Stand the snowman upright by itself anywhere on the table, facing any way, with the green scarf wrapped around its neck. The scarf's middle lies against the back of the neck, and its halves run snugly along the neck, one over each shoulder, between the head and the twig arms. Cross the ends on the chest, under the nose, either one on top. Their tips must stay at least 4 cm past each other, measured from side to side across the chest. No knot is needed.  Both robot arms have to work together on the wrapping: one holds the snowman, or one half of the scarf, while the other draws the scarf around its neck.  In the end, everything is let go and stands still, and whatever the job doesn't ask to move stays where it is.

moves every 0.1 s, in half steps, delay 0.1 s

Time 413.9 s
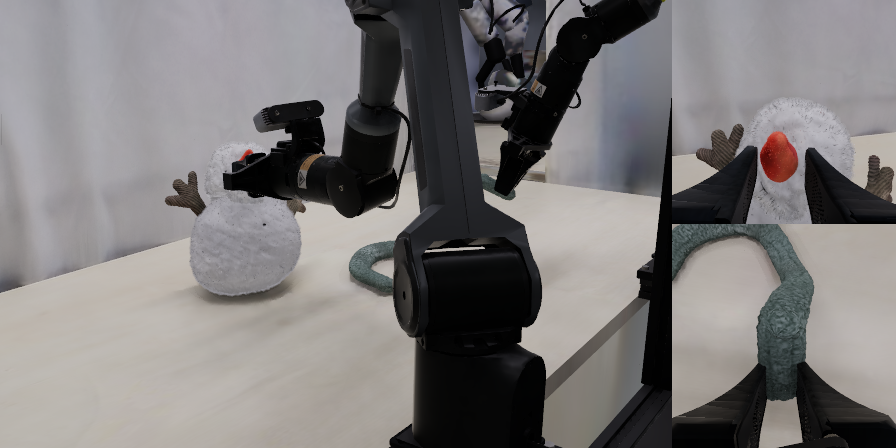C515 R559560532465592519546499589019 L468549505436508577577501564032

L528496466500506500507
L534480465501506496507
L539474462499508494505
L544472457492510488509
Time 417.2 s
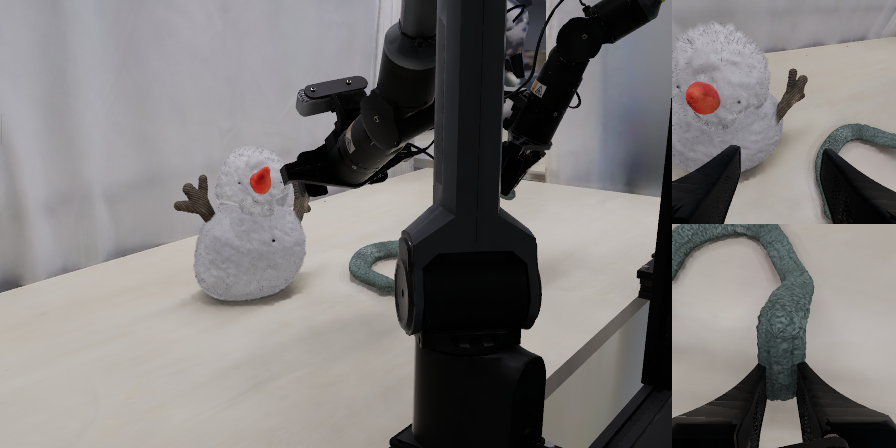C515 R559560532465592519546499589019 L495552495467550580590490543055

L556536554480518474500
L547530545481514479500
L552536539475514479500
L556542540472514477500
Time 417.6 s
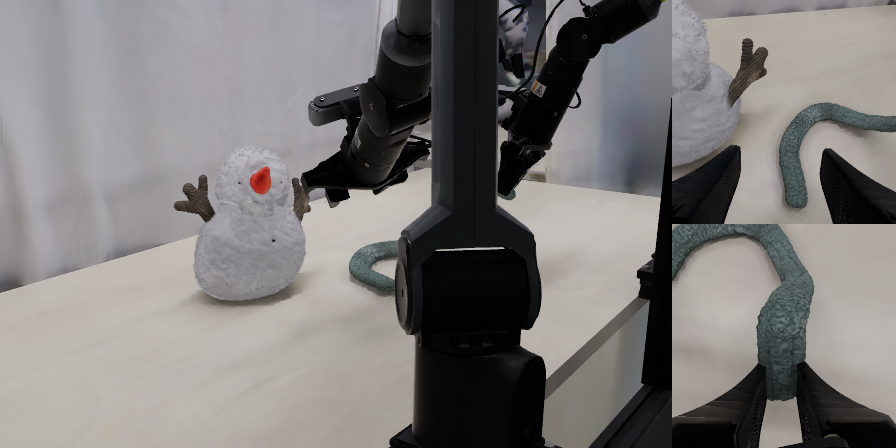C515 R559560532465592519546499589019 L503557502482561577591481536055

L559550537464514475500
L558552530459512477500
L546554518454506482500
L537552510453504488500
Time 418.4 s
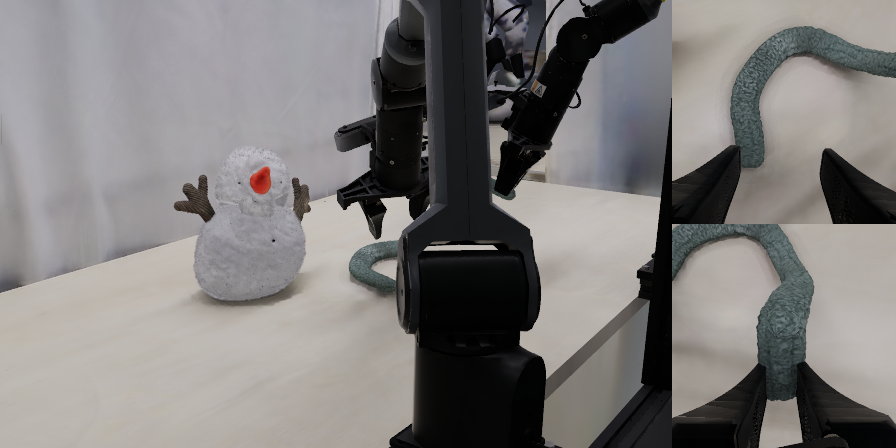C515 R559560532465592519546499589019 L518569508501588548590478538055

L497526491469492503500
L494524489469490505500
L492522490471490505500
L490518488472490507500
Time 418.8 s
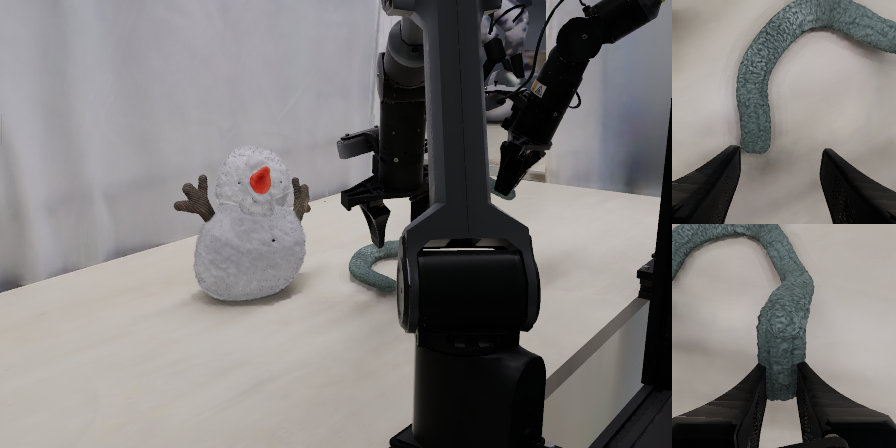C515 R559560532465592519546499589019 L518573506499595532589486544055

L488516488474488508500
L486514485474488510500
L486512487478488508500
L486512487480490509500
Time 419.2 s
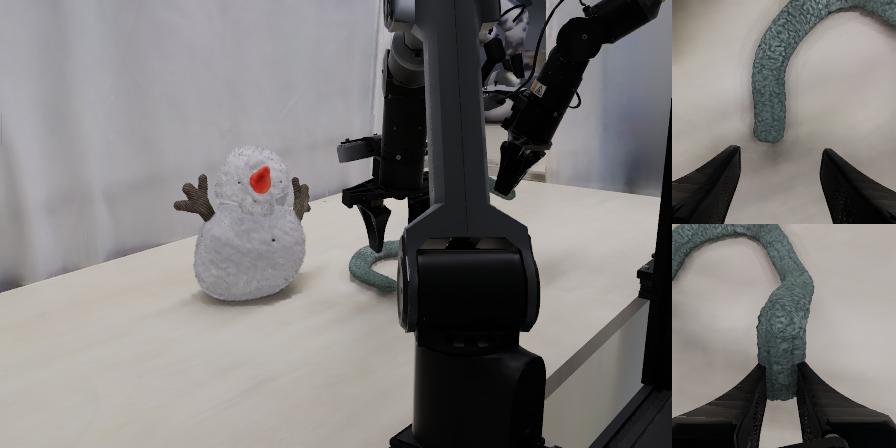C515 R559560532465592519546499589019 L517574504495598518587495550055

L487510492487492506500
L490506496493496505500
L494504501
L493504503
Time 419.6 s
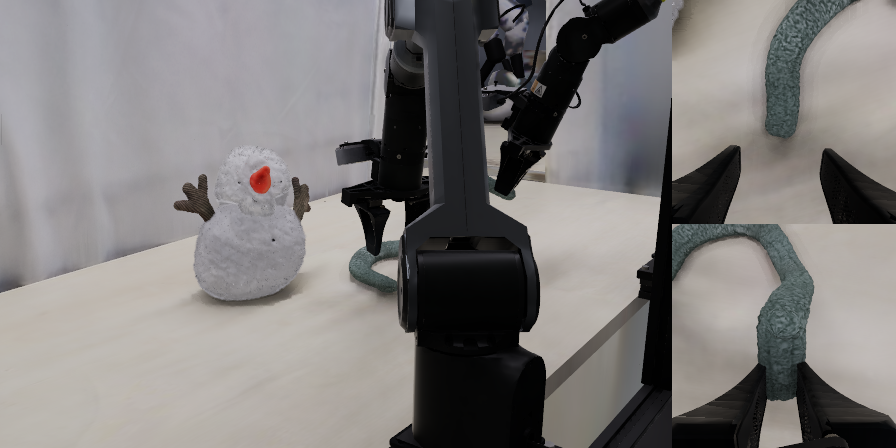C515 R559560532465592519546499589019 L516575503492599512585501552055

L495504503
L495504503
L496504501
L498502502
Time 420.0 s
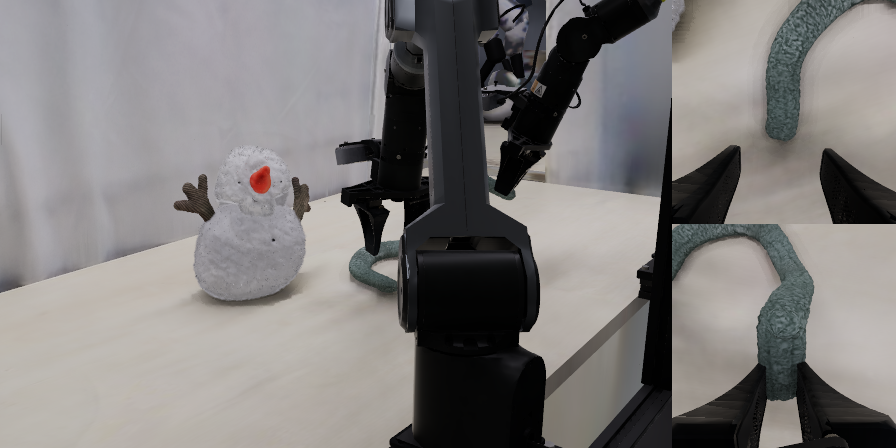C515 R559560532465592519546499589019 L516575503491599512585501552055

hold
hold
hold
hold
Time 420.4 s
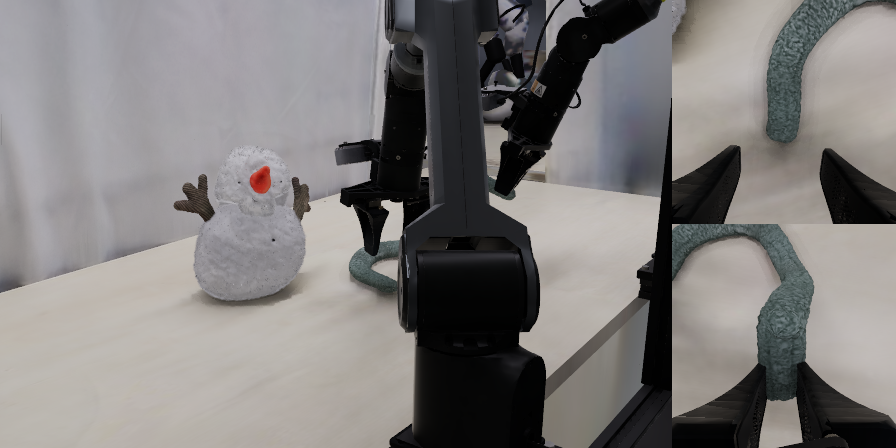C515 R559560532465592519546499589019 L516575503491599512585502553055

L497524504
L497542508500504500500
L497544508
L494544509
L495540507502504500500
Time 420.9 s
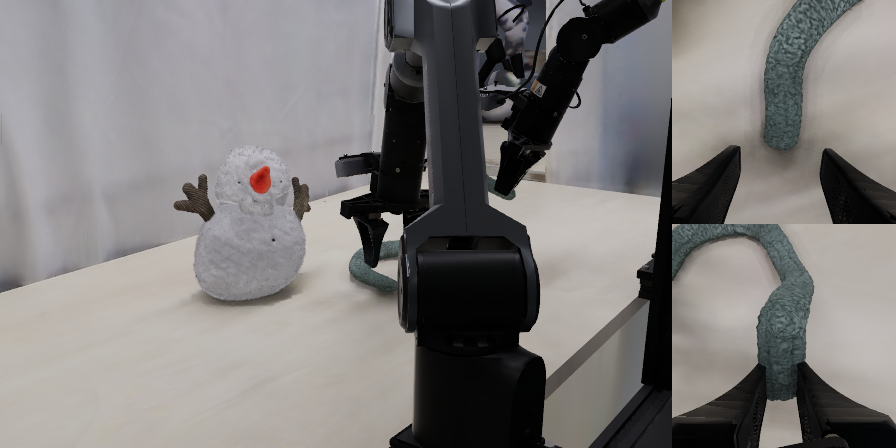C515 R559560532465592519546499589019 L516580504491599510585502552055

L493538507
L495532505
L493526503
L494524501
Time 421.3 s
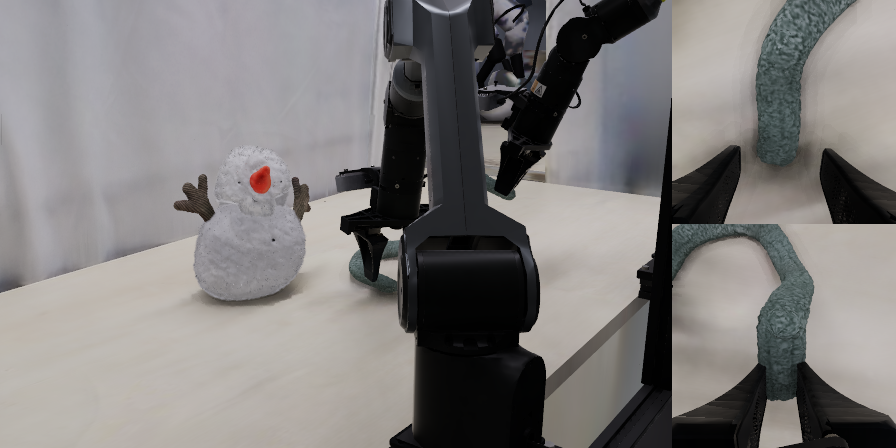C515 R559560532465592519546499589019 L516585505491599511586502552055

L494524501
L494522501
L494522501
L494520501
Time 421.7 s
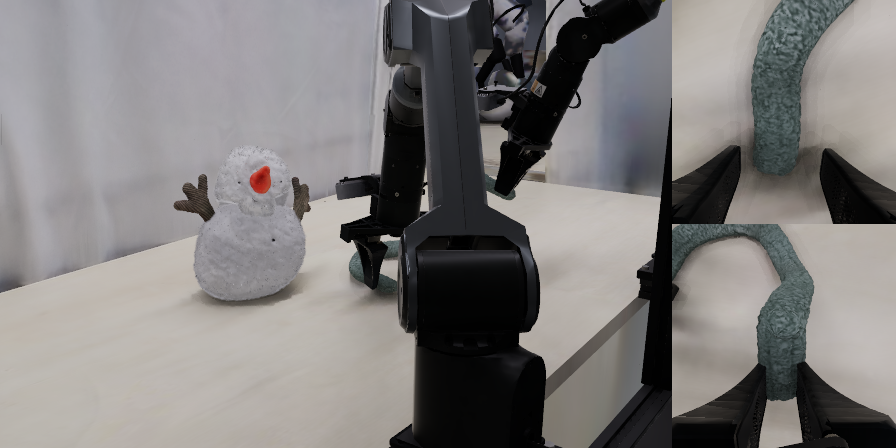C515 R559560532465592519546499589019 L516588505491599511586502551055

L494514501
L492510499
L494508499500502500460
L494506499500502500460
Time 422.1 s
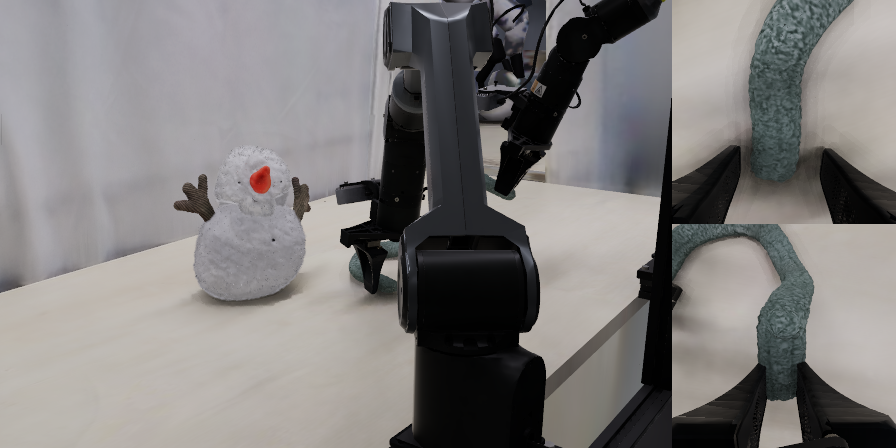C515 R559560532465592519546499589019 L516590506491599511586502551048

L492506499500502500460
L492504499500502500479
L494504499500502498482
L496504499500500498482
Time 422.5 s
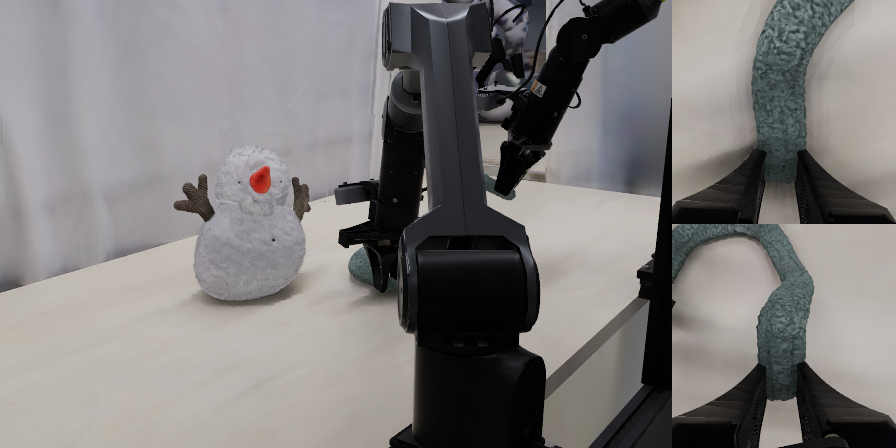C515 R559560532465592519546499589019 L515590506491599511586502550019

L500504500500500498482
hold
hold
hold
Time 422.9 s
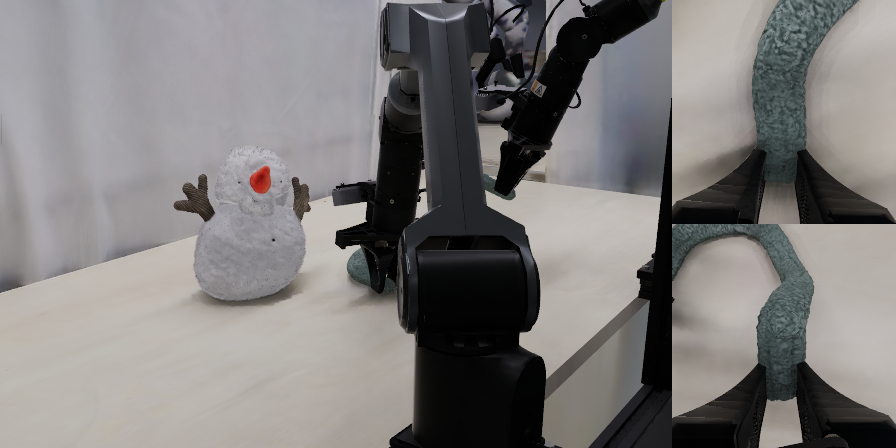C515 R559560532465592519546499589019 L514590506491599511587502550019

hold
R488486524 L502470502511502506490
R477472549500500502490 L503442507520502512490
R477472549 L500436510522502512490
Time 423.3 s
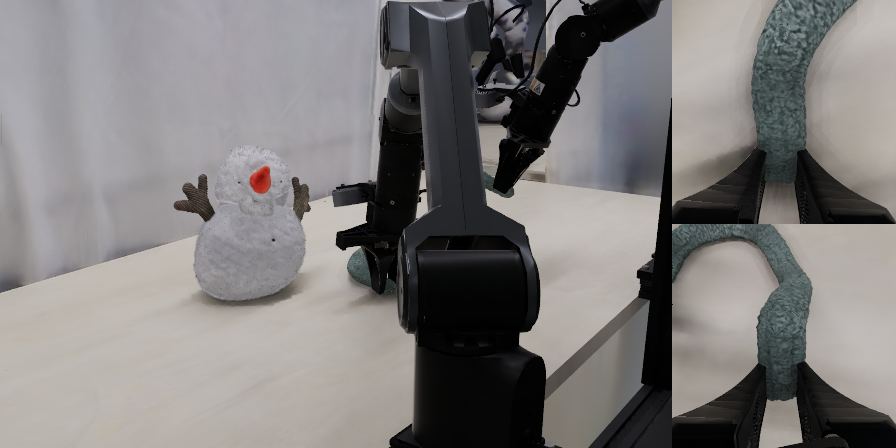C515 R558559534464591520547499588019 L514590505491599513587502550019

R477474549502502502490 L503420527526506513490
R477476551502506502490 L506412538528512513490
R479478551502506502490 L508416538526512513490
R477478551502508502490 L509414544524516512490
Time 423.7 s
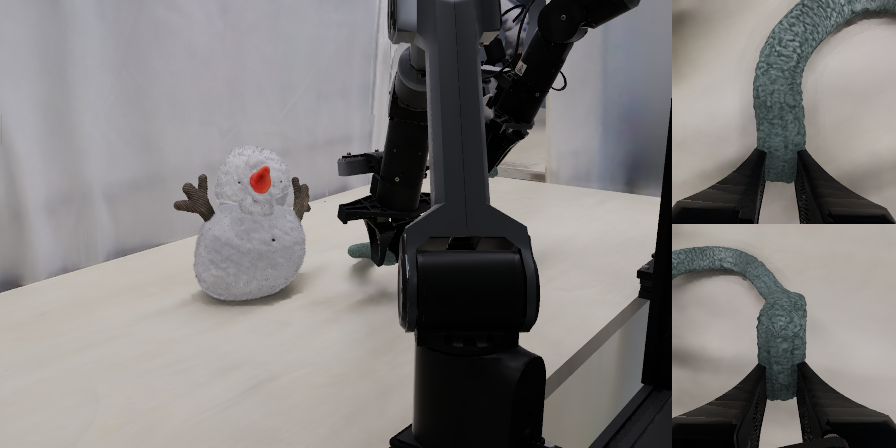C515 R553553543462590522549499587019 L514579508485596525588501547019

R477478551501510504490 L510414550523518510490
R476478555503512505490 L512406559525522510490
R485486538501508504490 L509424544521518510490
R478484535501506504490 L503422543519518507490
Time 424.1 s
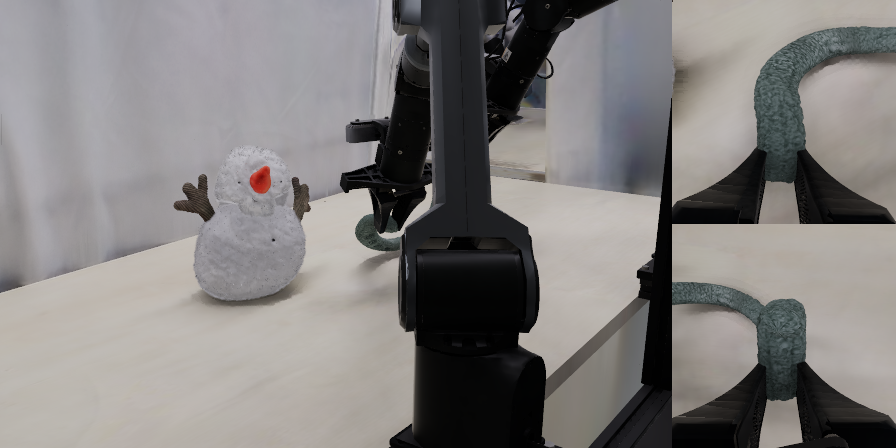C515 R549548552460588526554499584019 L515568516484591537593500538019

R471480540503506507490 L495418550521520508490
R462474546505508507490 L492408557523522508490
R454470545507506509490 L480408555523522506490
R446468541507504509490 L466412553523522506490
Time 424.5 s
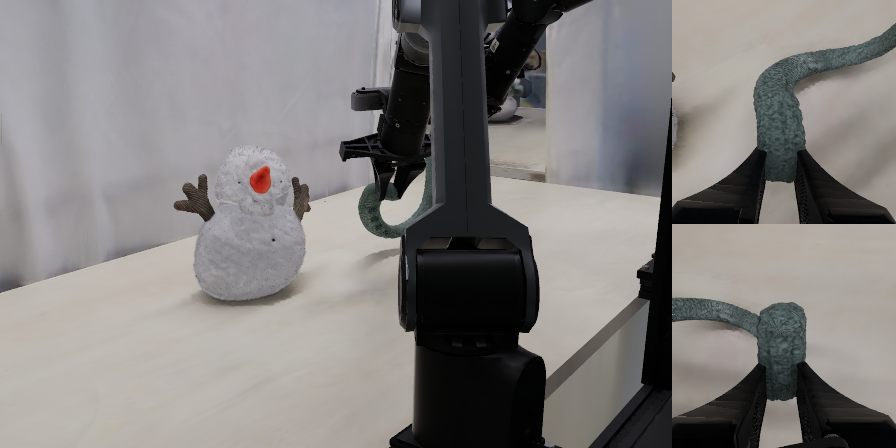C515 R544545558458586529556500583019 L515559523486587546596501528019

R442466541508504510490 L459418552521522506490
R435466533508500510490 L449424548521522506490
R428468526508498510490 L444430543520520503490
R428472518507496509490 L445438537516518503490
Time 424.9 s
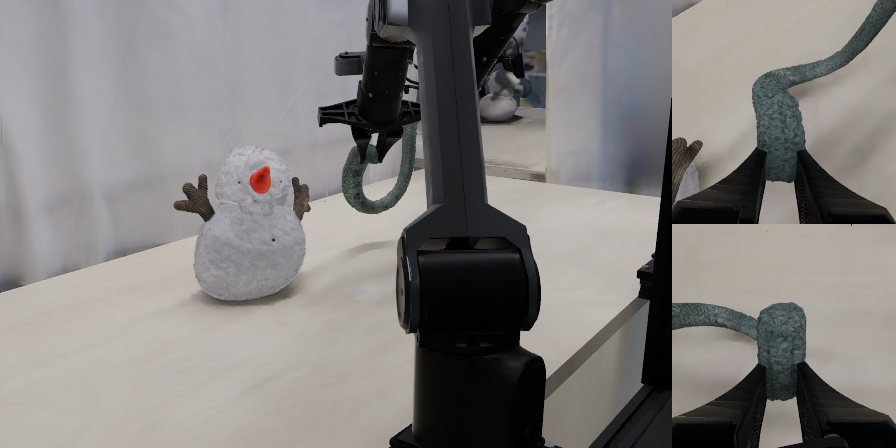C515 R535539564454582533558500581019 L508548532491581557599500516019

R422478503505496507490 L437446524514512502490
R418484492503494505490 L429456510512508502490
R418488484504492503490 L426462503510504502490
R419496474502492500490 L421468497508502501490
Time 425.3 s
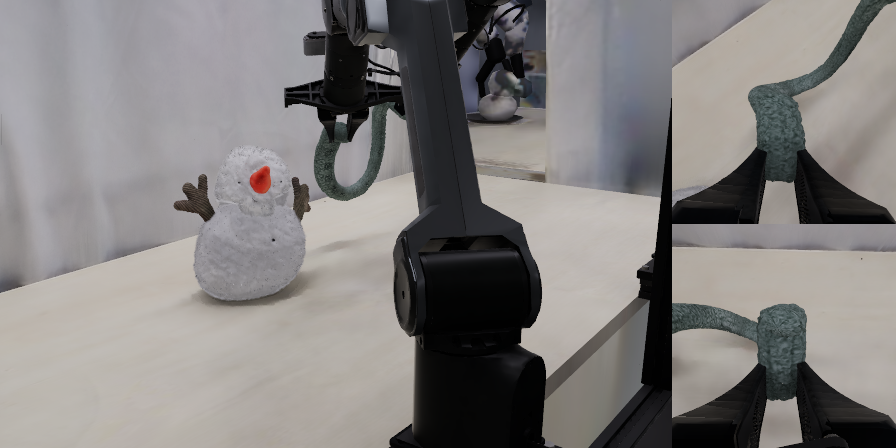C515 R523535565449579534556500583019 L496542536494577564599500510019

R421500466500490498490 L420472490
R420502460501490496490 L422476484504498501490
R446504472501494496490 L449480489
R447508466501494496490 L452484482500498500490
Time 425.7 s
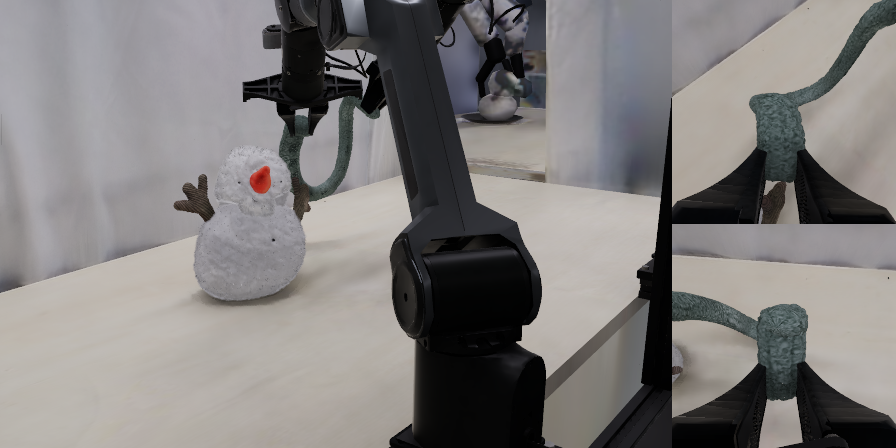C515 R510534560448579531551500586019 L482540534493575565599500511019

R442510460499492496490 L448488475
R431512454499490496490 L439488467496500499490
R450510463501492496490 L453488476
R452512461501492496490 L452488471496500499490
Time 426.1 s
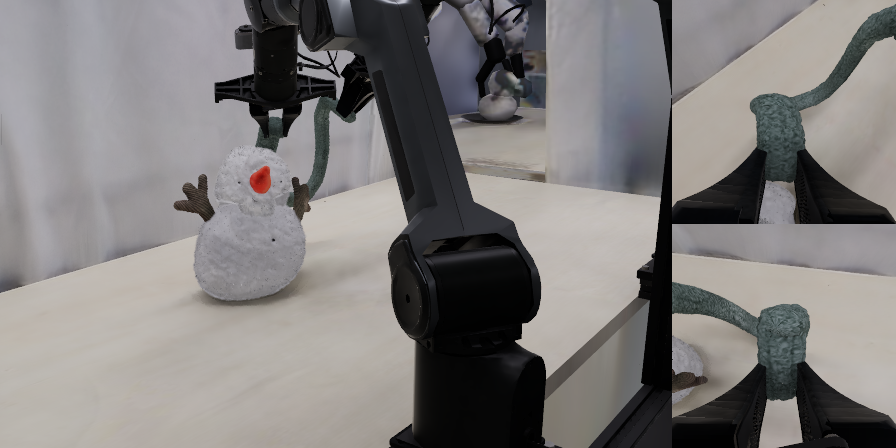C515 R500535554447580528548500588019 L473540530493577564599499512019

R447512456501492496490 L449492467494500499490
R436514448499490496490 L444494460492500499490
R453512457499492496490 L459492468
R453514455499492496490 L455494468494498499490
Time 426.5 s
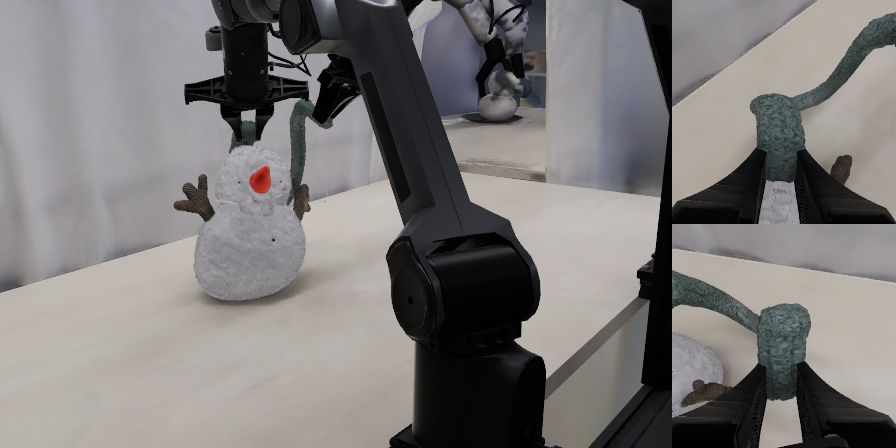C515 R491536548447581526543500590019 L465541524493579561599499513019

R447516452499492496490 L451494465494498499490
R445516452501492496490 L454494464494500499490
R448518446501492494490 L452498459492500499490
R451520445501492494490 L453500455492498499490
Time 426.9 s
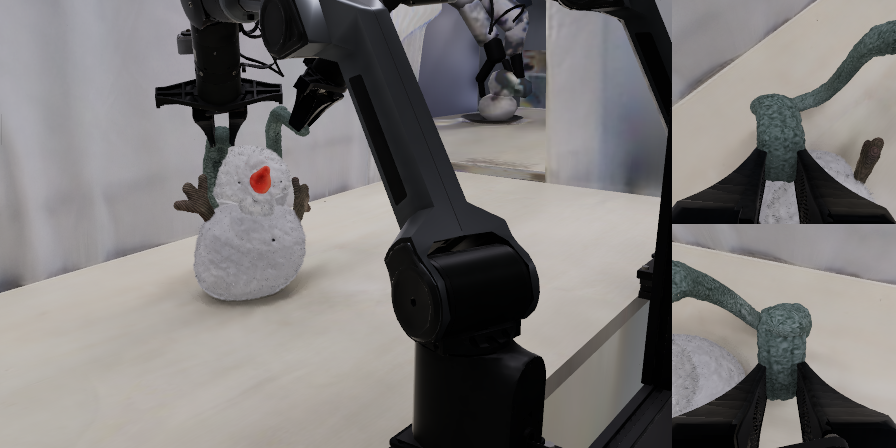C515 R482538541448582522540500592019 L456542519493582557599499515019

R469522446499494494490 L472502452492496499490
R485522445499496494490 L488502451490496498490
R512520443497500491490 L516500444486492498490
R531520440498504489490 L531492438482490499490
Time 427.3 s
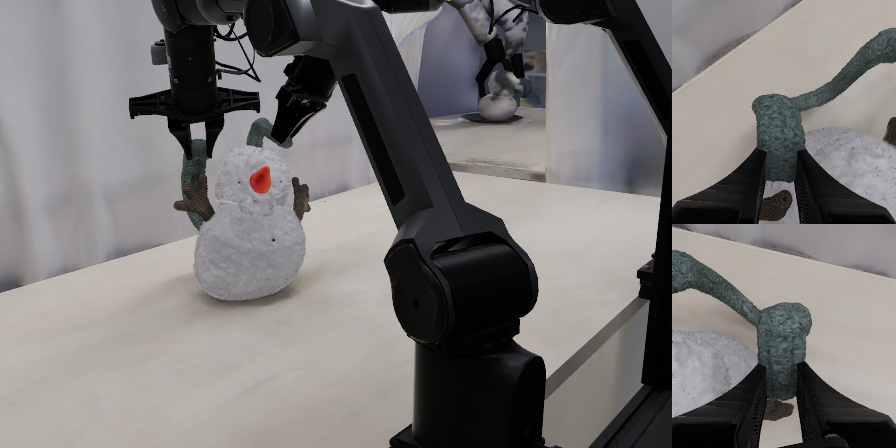C515 R478541532449584520537500593019 L451545510493585551598497518019

R549524438498508489490 L542494432480484499490
R558520437500510490490 L548498431482482499490
R557522439501510496490 L547510429482480497490
R555524441502508500490 L541518430486478498490
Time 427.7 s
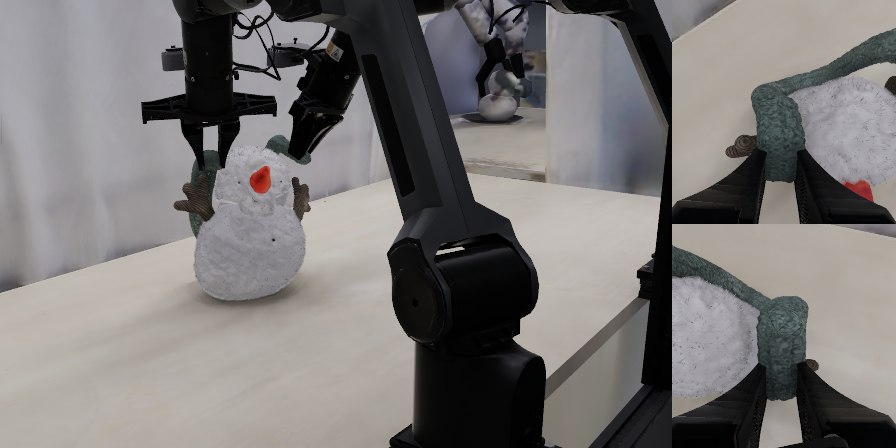C515 R486546522456588520540499591019 L458546498492591540597498525019

R533516461502506502490 L524508455492484501490
R532520465502506502490 L522516457494484501490
R537524462501506504490 L525524451494484501490
R531518473 L521518463496488501490
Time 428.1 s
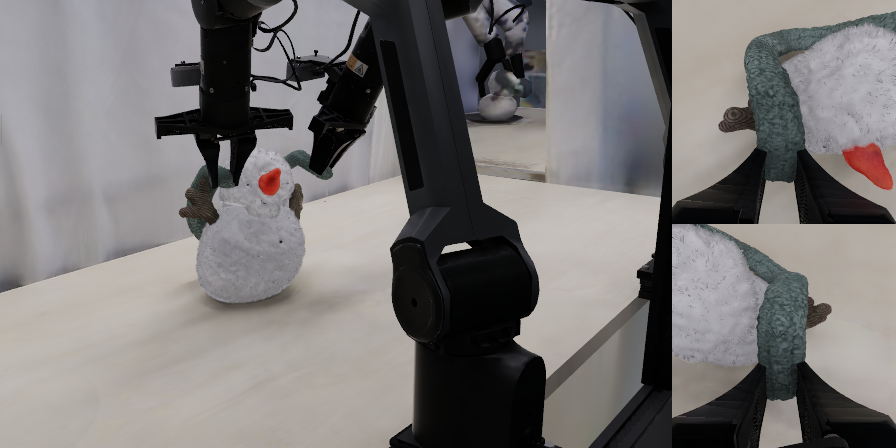C515 R493550515458588523544498590019 L463551489490594533594499534019

R532524467 L521524461498488502490
R537530464502502502490 L522530457500486502490
R529522473 L516520466500488502490
R529524471 L516520466500490502490
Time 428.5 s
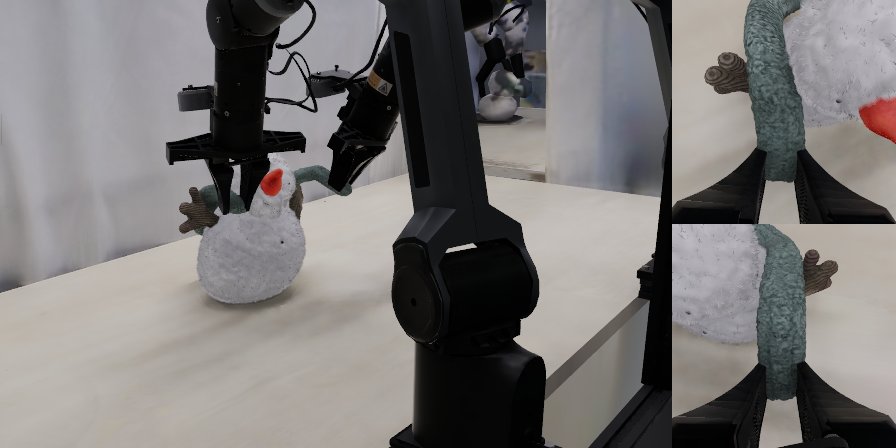C515 R499555510458588524547498588019 L467557481489595529591499541019

R529522473 L516520468501490504490
R529522473 L516518468501490504490
R524520476 L515518472502492502490
R520516479 L514512478502494502490
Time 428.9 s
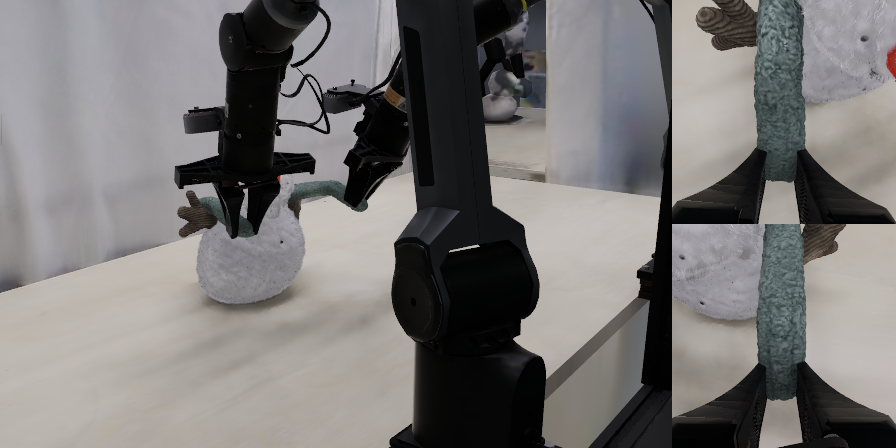C515 R504559506459588525548498588019 L470562474487596527589499546019

R517512483501496504490 L511508482504496503490
R515510484502494502490 L511506486504496503490
R513508486 L508502489
R508504487 L505498493
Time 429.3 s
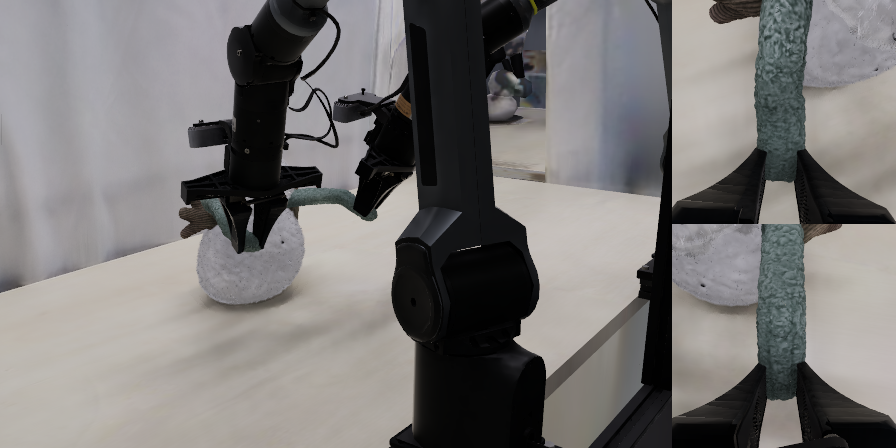C515 R507561504458587524547498588019 L472565471486595527587499548019

R508504489 L505498493501498504490
R510506490 L505500493
R512508488 L508502491502496502490
R510506490 L505500493
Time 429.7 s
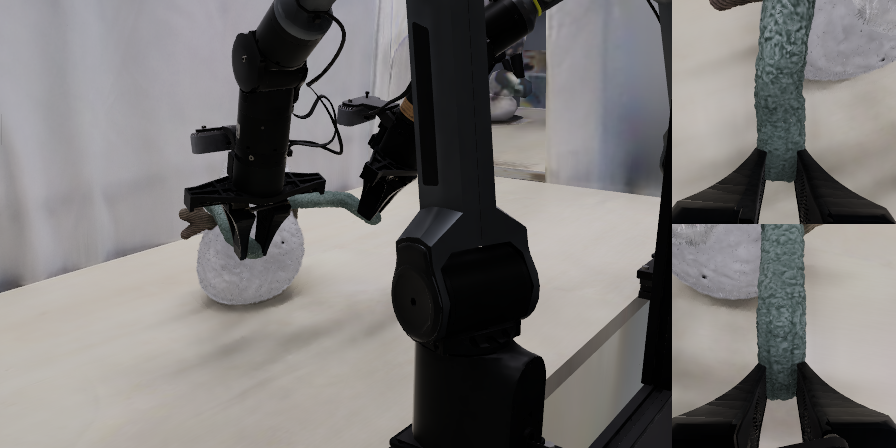C515 R509562503458587524546498589019 L473567469485595526587500550019

R508502491 L505494497
R503500494 L502492500
R503500494 L502490502
R503500494 L502490502
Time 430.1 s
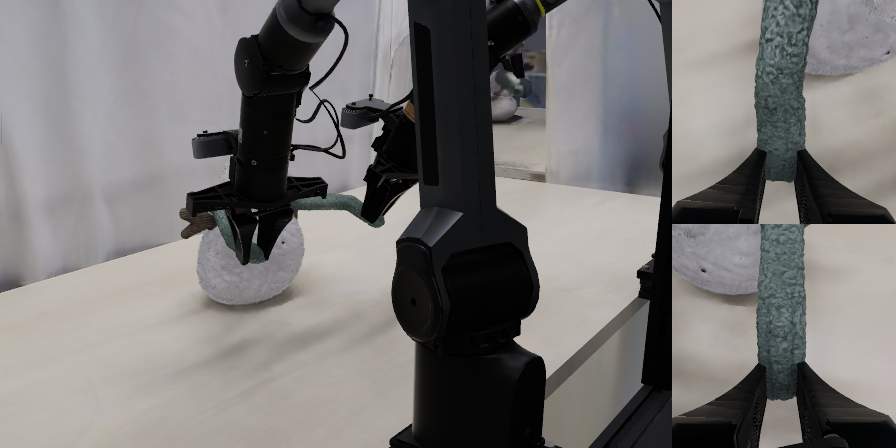C515 R509563502457587524546498589019 L473568468485595526586499550019

R503500494 L500490502
L500492502
L500496502
hold
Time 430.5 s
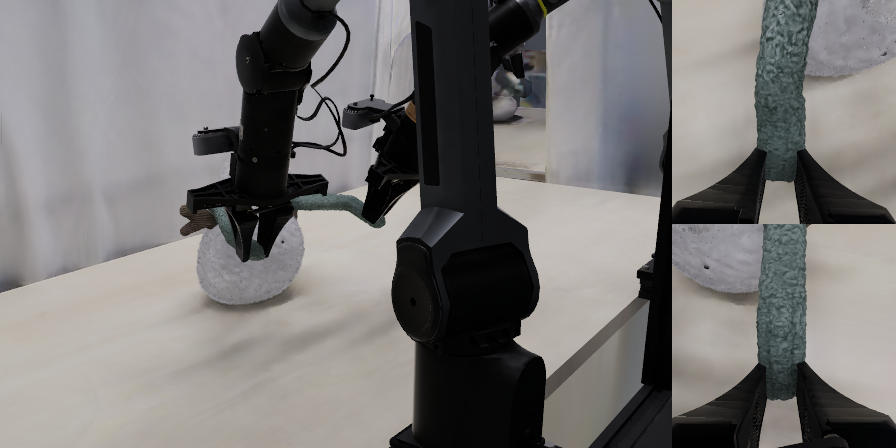C515 R510563502457587524545498589019 L473567468485595527586500551019

hold
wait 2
R502504521496486501490 L526500513502486498490
R505508541494472501490 L554502526505470495490
R503506539494474499490 L549502523505472495490
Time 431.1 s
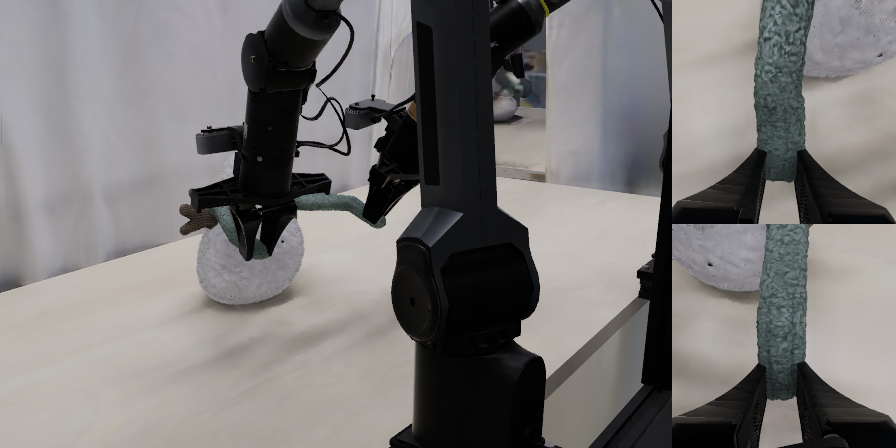C515 R510563502455587521541499591019 L475567470484595527584499554019

R500508545492476501490 L549504523505468495490
R498508548492476501490 L548504527505464493490
R493508554489476502490 L545504532508454491490
R491508553489480502490 L539506535508452491490
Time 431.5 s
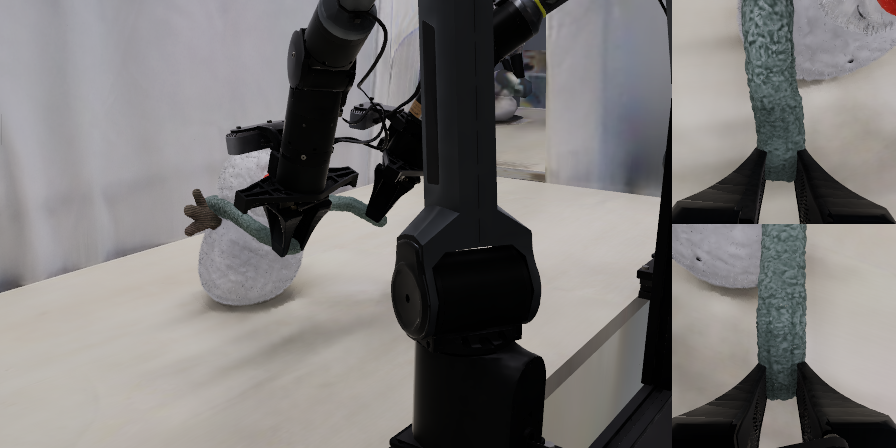C515 R511564510454588511528503596019 L485567474481595527573495568019

R488508549489484504490 L526506537508450491490
R486510544489486504490 L520506538506452491490
R484510536491490503490 L516506535504452490490
R483508529493494503490 L512506535504452490490
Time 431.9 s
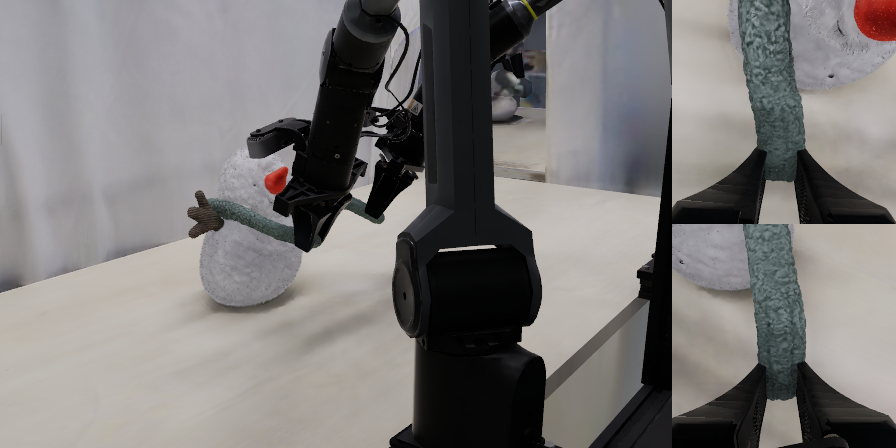C515 R510565517452588501518509598019 L490567481478594527552488585019

R487504518496496501490 L510506534504450490490
R494504511 L508506534504450490490
R497504506 L504506533504450490490
R497504506 L502506533504452490490
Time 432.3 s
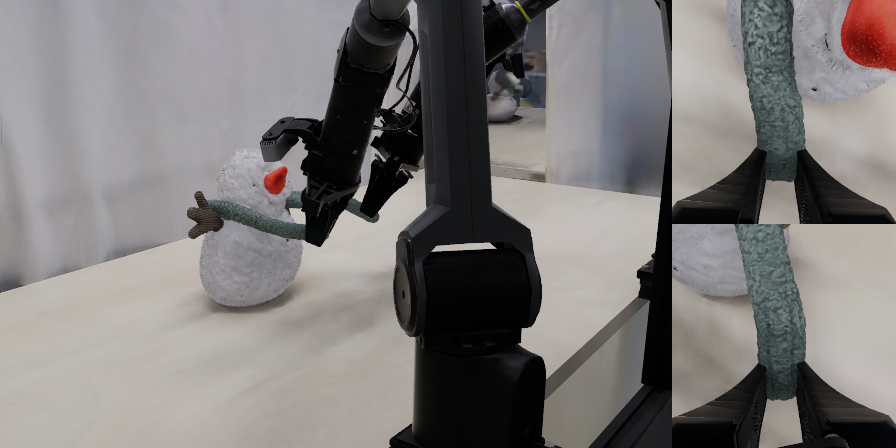C515 R509566519451587498515511598019 L492567487476594524526482595019

R497506506 L500506533503452492490
R497506506 L498506534501452492490
R497504504 L494506534501454492490
L491508527501458492490
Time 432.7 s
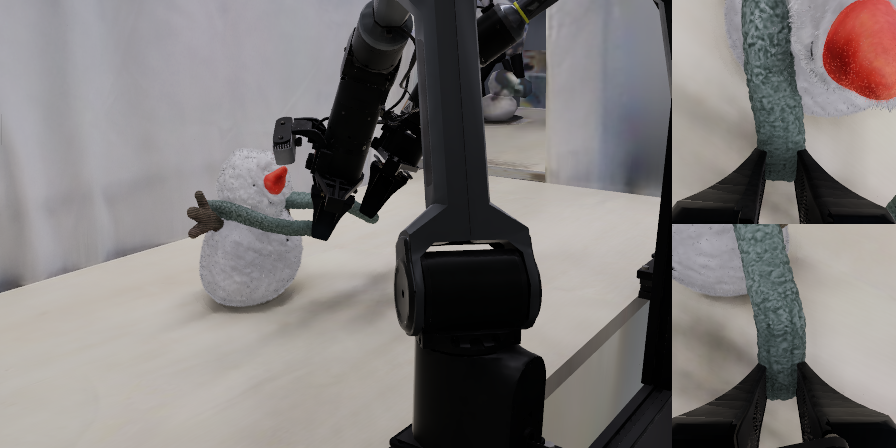C515 R508566520451587497516512598019 L493567494474594522500477597019

L491508519501466494490
L491508515499472494490
L492508513499476496490
L492508511499478496490
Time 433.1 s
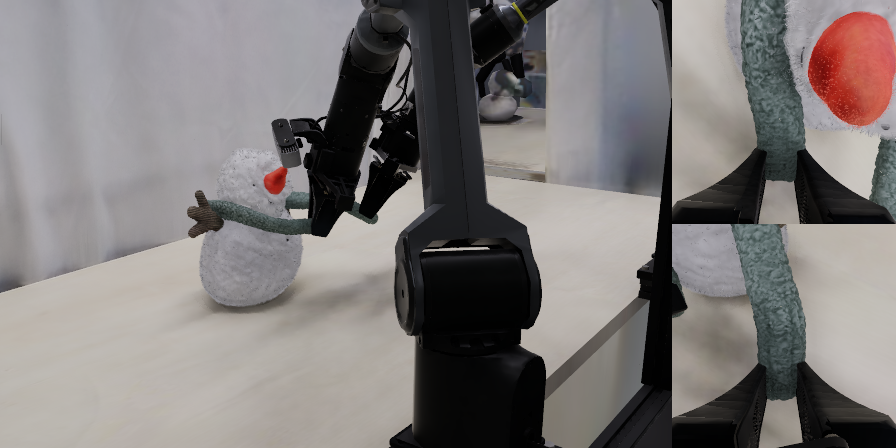C515 R508566520451587497516512598019 L492567499473594520481475595019

L492508509499480496490
L492508509499480496490
L492508509499480496490
L493508505496486497490
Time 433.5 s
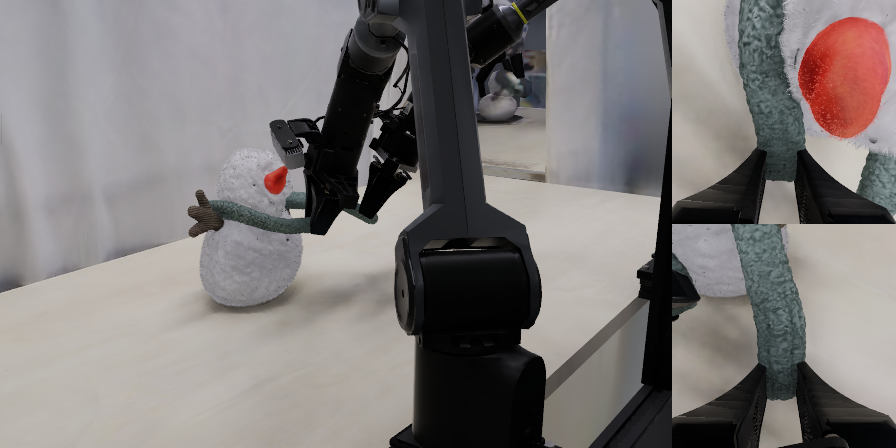C515 R508566520451587497516512598019 L491568501473594518471474592019

L494508501496492497490
L496508497496496499490
L497506495
L497506495
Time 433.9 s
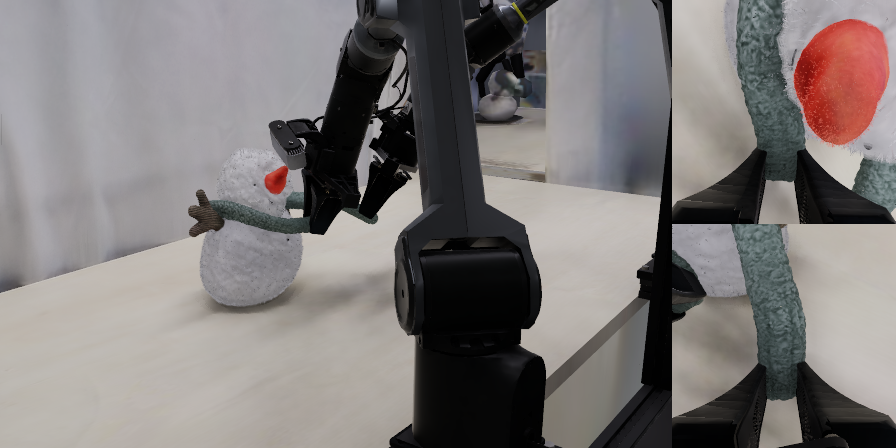C515 R508566520451587497516512598019 L491568502472594518467473591019

L497508495
L497506495
L497504495
hold
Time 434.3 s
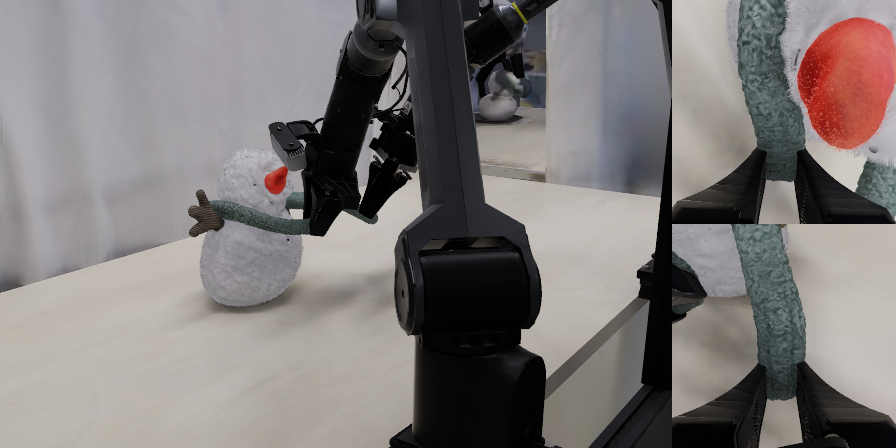C515 R508566520451587497516512598019 L491568502472595517466474591019

hold
hold
hold
L500500500500500500523
L500500500500500500523
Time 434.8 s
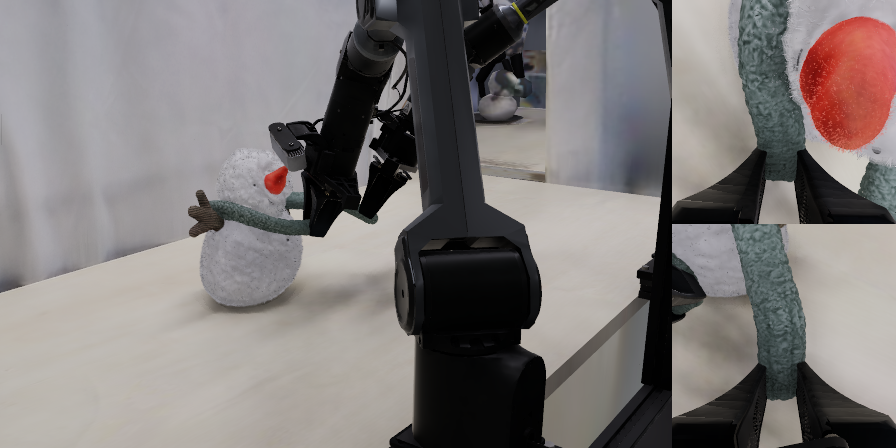C515 R508566520451587497516512598019 L491569502472595516466475591021

L500500500500500500517
hold
hold
hold
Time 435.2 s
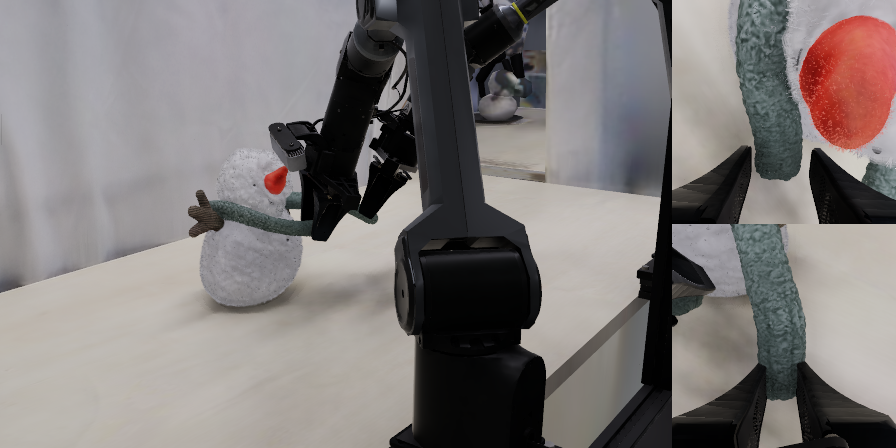C515 R508566520451587497516512598019 L491569502472595516466475591040

hold
L507480495
L512458490
L511444473500508502500
L511434461501516504500
L508440443503526509500
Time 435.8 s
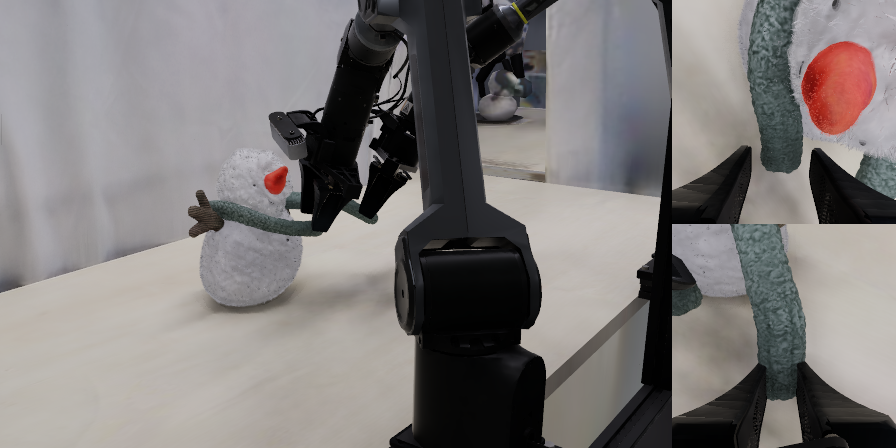C515 R508566520451587497516512598019 L491563499472595516467475591040

L502452427500532510500
L498468439500530510500
L490470441504534513500
L485470436504538515500
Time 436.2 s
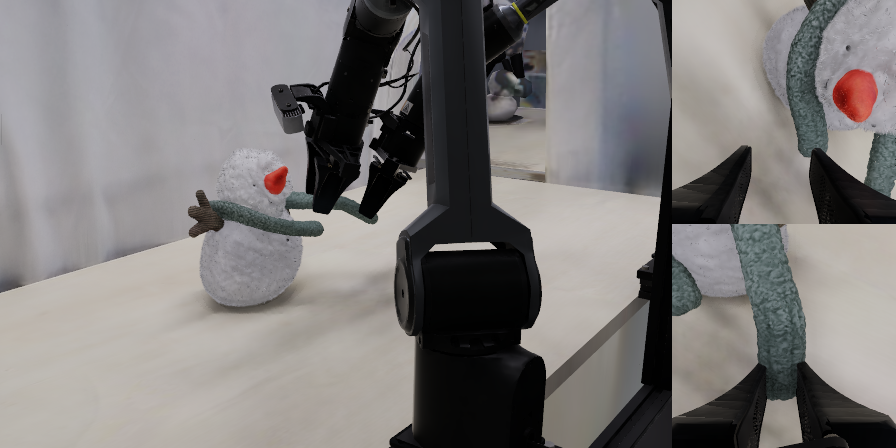C515 R508566520451587497516512598019 L493556488471594519481475595040

L485474449504532513500
L477476447504534513500
L472478440504540515500
L467482431503546517500
